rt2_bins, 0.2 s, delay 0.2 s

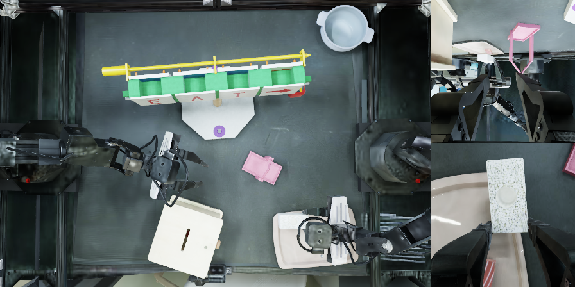R -164 -228 69, 1 53 -85, 100 -3 0, 36. L -39 36 125, -24 -87 -43, 97 -25 -2, 34. Camera 4 -9 862, 4 1 -100, 0 -100 -1

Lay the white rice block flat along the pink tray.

0 151 134 121 129 128 100 255 128 128 128 128 128 128 115
